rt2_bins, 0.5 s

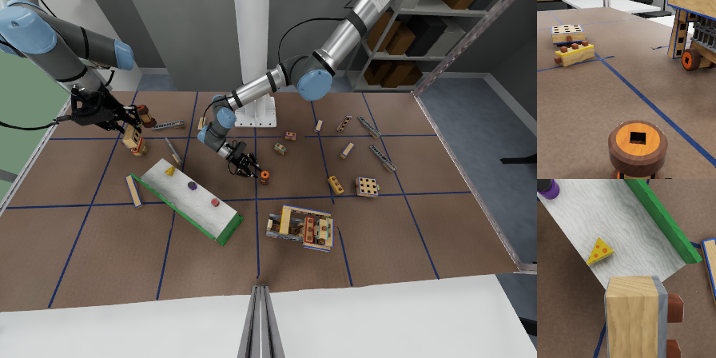R 417 -455 312, 0 0 -100, 30 -95 0, 44. L 478 3 56, 42 76 -50, 88 -48 1, 42. Camera 857 1 809, -41 7 -91, 6 100 5

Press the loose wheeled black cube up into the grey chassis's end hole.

0 128 128 128 128 128 128 244 131 133 125 128 128 128 131
